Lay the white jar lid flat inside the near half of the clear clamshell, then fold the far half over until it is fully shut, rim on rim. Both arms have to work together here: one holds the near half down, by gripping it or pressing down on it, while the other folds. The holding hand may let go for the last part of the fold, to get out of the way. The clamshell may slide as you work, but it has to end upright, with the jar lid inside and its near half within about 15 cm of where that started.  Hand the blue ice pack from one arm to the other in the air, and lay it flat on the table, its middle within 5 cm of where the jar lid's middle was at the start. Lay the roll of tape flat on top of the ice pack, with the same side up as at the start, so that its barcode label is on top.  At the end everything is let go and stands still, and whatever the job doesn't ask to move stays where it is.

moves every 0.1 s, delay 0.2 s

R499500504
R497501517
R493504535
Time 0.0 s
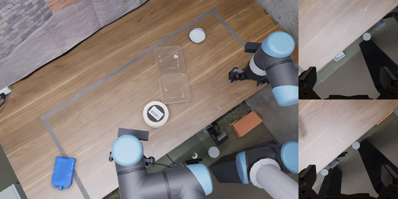C573 R589737337502600499599498488085 L484738266499600497599500488085

R489509555
R486515570
R484524583
R483534591
R482546596500500501500
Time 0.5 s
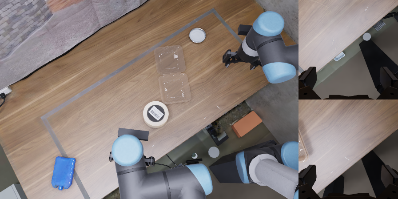C573 R585741359502600499599498488085 L484738266499600497599500488085

R482556596
R483566592
R485573585
R488576575
R491574563
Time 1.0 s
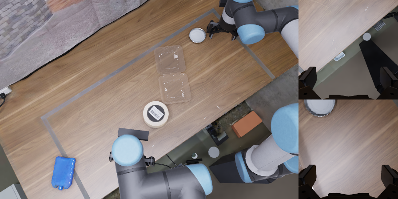C573 R577760398501600500599499488085 L484738266499600497599500488085

R493566550500500501500
R495553535
R497535521
R499517508
R500506501
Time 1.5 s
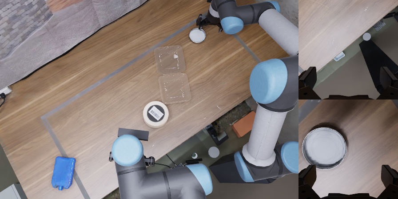C573 R573792426500600500599500488085 L484738266499600497599500488085

R501502499
R501502499
R501502499
R501502499
R500502499
R500502499
R500502499
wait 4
R500505500500500500484
R499509500500500500484
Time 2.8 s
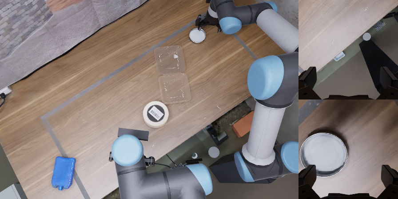C573 R573795428500600500599500488085 L484738266499600497599500488085

R499513501500500500460
R498512501500500500466
R498511501500500500468
R498510500500500500483
R498509501
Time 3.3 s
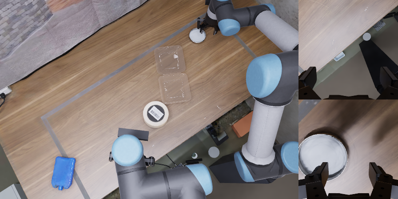C573 R572799428500600500599500488047 L484738266499600497599500488085

R498506500
R498505501501500500491
R499505500501500500491
R499506501500500500492
R499505500
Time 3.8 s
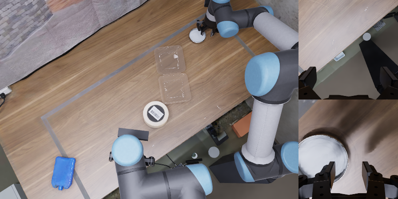C573 R572802428500600500599500488032 L484738266499600497599500488085

R499505501
R499504501
R499504501
R499502500
R499502500
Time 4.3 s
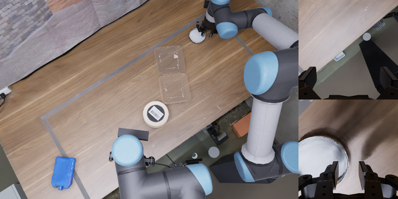C573 R572805428500600499599500488028 L484738266499600497599500488085

R499502500
R499503501
R499503501
R499503501
R499502500
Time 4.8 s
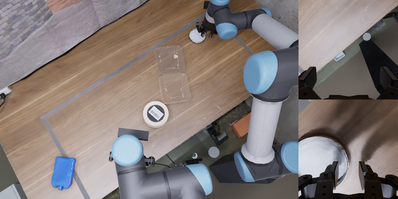C573 R572806428500600499599500488028 L484738266499600497599500488085

R499502500
R499502500
R499502501
R499502501
R499503500
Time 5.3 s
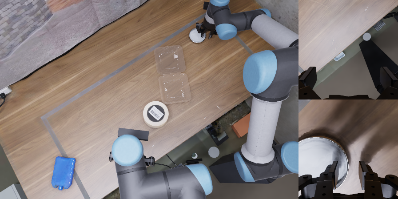C573 R572807428500600499599500488028 L484738266499600497599500488085

R499503500
R499502500
hold
hold
hold
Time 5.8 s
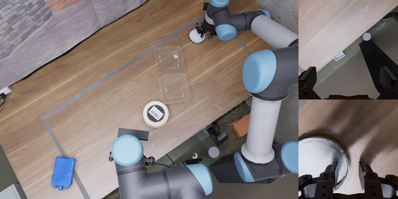C573 R572809428500600499599500488028 L484738266499600497599500488085

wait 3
R500500501500500500472
R500500501500500500472
R500500500500500500473
R500500500500500500487
hold
hold
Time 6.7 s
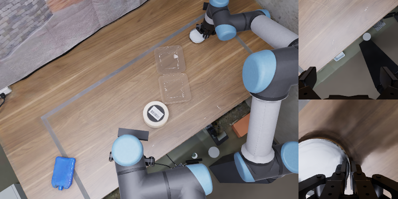C573 R572809428500600500599500488004 L484738266499600497599500488085

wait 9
R500483501
R500451501
R500438500
R500457500
R500484501
R500496502
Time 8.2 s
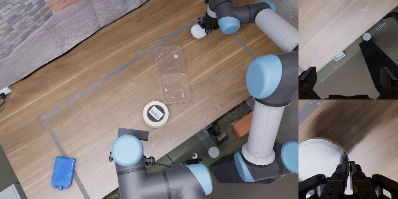C573 R572795428500600499599500488004 L484738266499600497599500488085

R500496501
R500497501
R500497501
R500498501
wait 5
R497499497
R488499486500503500496
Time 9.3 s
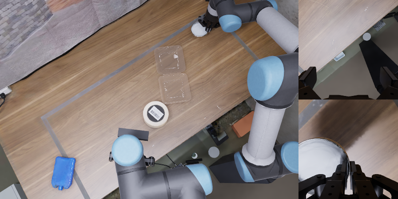C573 R572792428500600500599500488004 L484738266499600497599500488085

R476498471500506500496
R465497455500510500496
R458496442500512500496
R455496430500514500496
R455497421500515500496
R458498415500515500496
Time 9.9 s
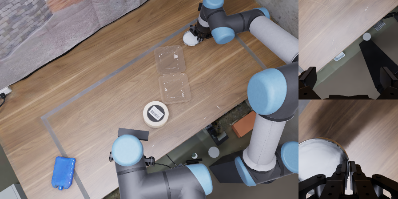C573 R561791414500600500597500477004 L484738266499600497599500488085

R463499412500516500496
R470500413500516500496
R477501417500515500496
R484502425500513500496
R490503437500511500496
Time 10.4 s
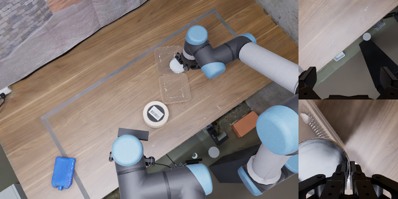C573 R541790372500600500588500452004 L484738266499600497599500488085

R494503452500509500496
R497502470500505500496
R499501487
R500501497
hold
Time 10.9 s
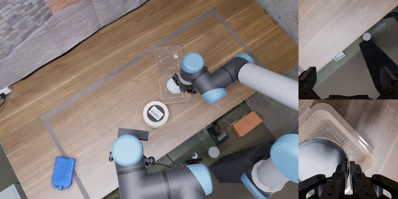C573 R537791349500600500580500440004 L484738266499600497599500488085

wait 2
R500507499
R500512499
R500516499
R500515500
R500514500
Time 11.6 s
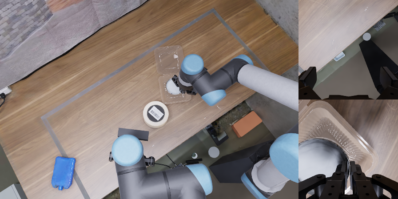C573 R537793349500600500580501440004 L484738266499600497599500488085

R500512499
R500512499
R501511499
R501511499
R501509499
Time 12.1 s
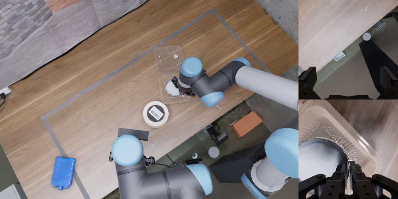C573 R537798349499600500580501440004 L484738266499600497599500488085

R500509500
R500508500
R501508499
R501507499
R501506499
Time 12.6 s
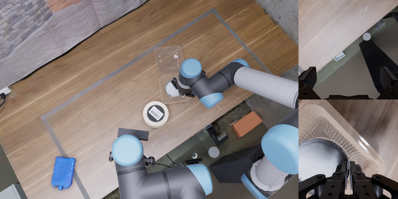C573 R537801349499600500580501440004 L484738266499600497599500488085

R500506500
R500506500
R500506500
R501505499
R501505499
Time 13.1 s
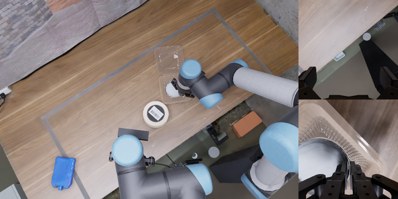C573 R537803349500600500580501440004 L484738266499600497599500488085

R501505499
R500505500
R501505500
R501505500
R500505499
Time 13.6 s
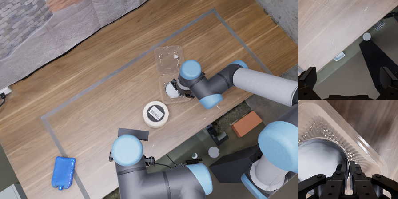C573 R537804349500600500580501440004 L484738266499600497599500488085

R500505499
R501505499
R501504500
R501503500
R501502500
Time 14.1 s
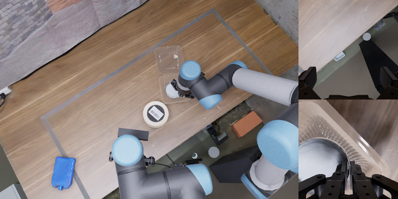C573 R537805349499600500580501440004 L484738266499600497599500488085

hold
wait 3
R500501500500500500514
R500501500500500500513
R500501500500500500513
hold
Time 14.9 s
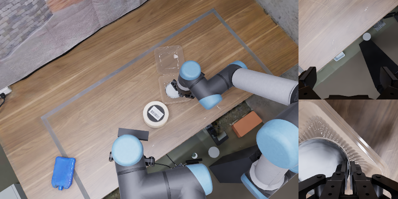C573 R537806349500600500580500440004 L484738266499600497599500488085

hold
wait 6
R500494500
R500488500
R500488500
R499487501
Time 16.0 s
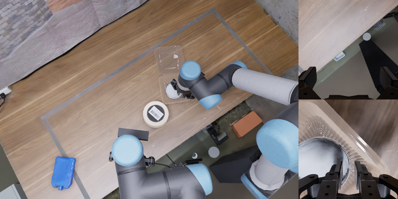C573 R538806349500600500580500440017 L484738266499600497599500488085

R499485501
R499480501
R499480501
R499480501
R499484501
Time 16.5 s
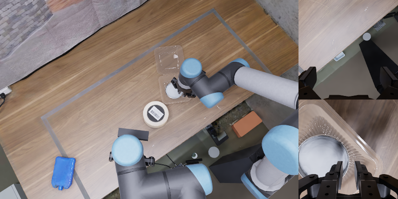C573 R538800349500600500580500440017 L484738266499600497599500488085

R499490501
R499495501
R499496501
R499496501
R499496501
